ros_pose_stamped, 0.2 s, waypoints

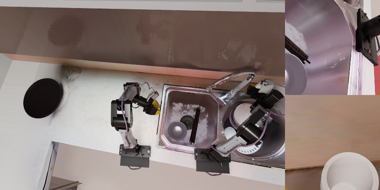R 410 -516 254, 84 -18 -52, -21 -98 0, 70. L 247 82 311, -31 -88 -37, -64 -10 76, 65. Camera 2 -2 1373, 30 17 -94, 6 -99 -16
right_pose: {position: {x: 0.4101, y: -0.5159, z: 0.2538}, orientation: {x: 0.865, y: -0.093, z: 0.490, w: 0.051}}
right_gripper: {position: 0.0697}
left_pose: {position: {x: 0.2474, y: 0.0824, z: 0.3109}, orientation: {x: 0.736, y: -0.376, z: 0.076, w: 0.558}}
left_gripper: {position: 0.0654}

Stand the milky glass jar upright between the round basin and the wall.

right_pose: {position: {x: 0.3790, y: -0.5120, z: 0.2778}, orientation: {x: 0.863, y: -0.094, z: 0.493, w: 0.057}}
right_gripper: {position: 0.0707}
left_pose: {position: {x: 0.2472, y: 0.0824, z: 0.3109}, orientation: {x: 0.736, y: -0.375, z: 0.076, w: 0.558}}
left_gripper: {position: 0.0661}
